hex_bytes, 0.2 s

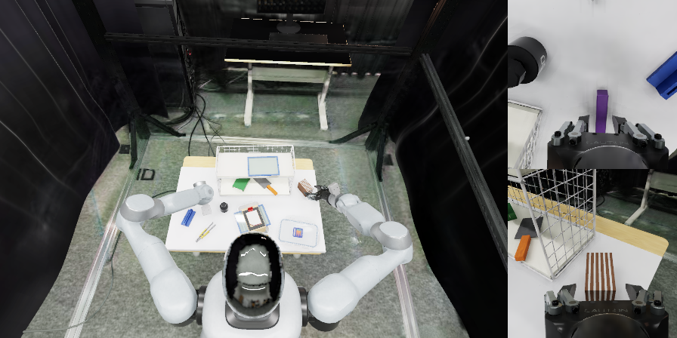R 324 1351 794, -42 64 64, 84 0 54, 74. L -257 1390 757, -14 89 42, -95 0 -32, 35. Camera 1406, 1 82 57, 100 -1 0

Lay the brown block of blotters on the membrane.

7FF80685F80080080044E800800800800800800A69
